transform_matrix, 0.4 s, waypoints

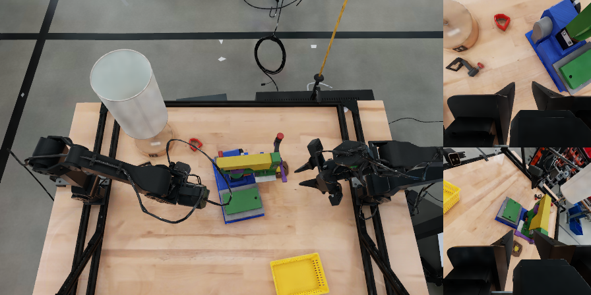R 4 -197 213, 1 75 -66, 76 42 49, 32. L -6 142 117, 31 -17 -94, -33 -94 6, 26. Camera -271 15 1049, 40 1 -92, 1 -100 -1
right matrix: -0.645 0.764 0.011 0.004 0.507 0.417 0.754 -0.197 0.571 0.492 -0.657 0.213; gripper: 0.032
left matrix: 0.891 -0.331 0.312 -0.006 -0.292 -0.942 -0.166 0.142 0.349 0.057 -0.935 0.117; gripper: 0.026

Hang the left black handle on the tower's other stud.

right matrix: -0.646 0.764 0.011 0.004 0.508 0.419 0.753 -0.197 0.570 0.491 -0.658 0.213
left matrix: 0.930 0.112 0.350 0.049 0.109 -0.994 0.028 0.227 0.351 0.012 -0.936 0.078; gripper: 0.027
